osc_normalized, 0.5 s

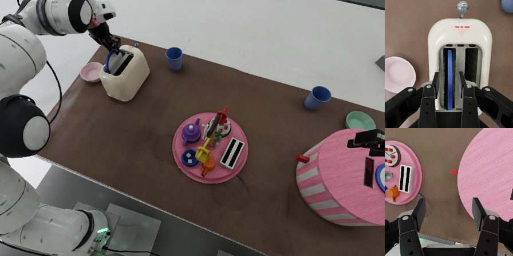R 482 -342 349, 22 26 -94, 7 -97 -25, 64. L 674 568 197, 17 -2 -99, -5 -100 2, 33. Camera 151 -4 859, 40 16 -90, 36 -93 -1

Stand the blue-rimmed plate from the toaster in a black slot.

[0.000, 0.000, 0.000, 0.000, 0.000, 0.000, -0.46, 0.002, -0.001, 0.002, 0.000, 0.000, 0.000, 0.26]
